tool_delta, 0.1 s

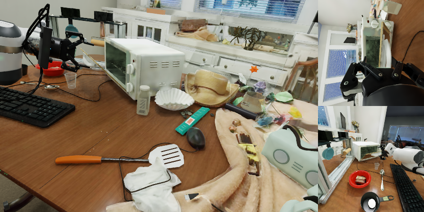R -251 197 772, 89 23 38, -19 97 -12, 87. Camera 352, 5 45 89, 99 -11 0

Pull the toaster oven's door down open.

R501510502494500499501
